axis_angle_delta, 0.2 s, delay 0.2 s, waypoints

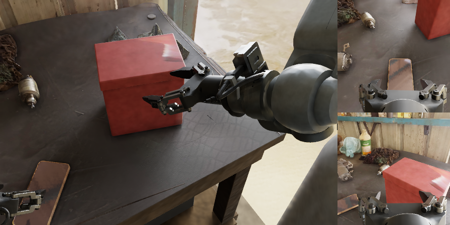R 448 18 223, 84 26 -47, 30 -95 0, 89. L 472 332 96, 47 -44 -77, -68 -73 1, 89. Camera 39 284 714, 53 -37 -76, -58 -82 0

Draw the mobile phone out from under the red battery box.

done
